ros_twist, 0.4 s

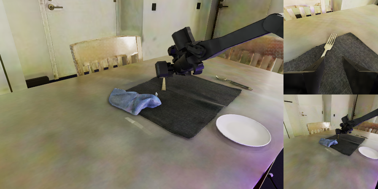R 669 -72 43, 71 -37 -60, -44 -90 3, 36. Camera 194 512 331, 66 -58 -47, -64 -77 3

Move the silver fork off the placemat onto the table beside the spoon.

twist: {linear: {x: 0.015, y: 0.019, z: -0.003}, angular: {x: 0.00, y: -0.03, z: -0.03}}
gripper: {position: 0.037}
